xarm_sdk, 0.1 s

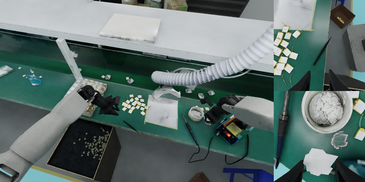R 517 -380 108, 8 5 -100, 56 -83 0, 48. L 515 167 173, -8 -64 -77, -99 13 0, 28. Base. Camera 160 57 860, 59 0 -80, 1 -100 1
right.set_servo_cartesian([517.0, -379.5, 108.2, 179.8, -5.4, 34.3])
right.set_gripper_position(452)
left.set_servo_cartesian([515.4, 167.3, 173.3, -179.8, -39.9, -97.7])
left.set_gripper_position(261)
base.move(0.0, 0.0, 0.0)

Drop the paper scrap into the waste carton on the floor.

right.set_servo_cartesian([466.8, -360.3, 110.2, 180.4, -4.9, 34.2])
right.set_gripper_position(408)
left.set_servo_cartesian([515.4, 167.3, 173.3, -179.8, -39.9, -97.8])
left.set_gripper_position(266)
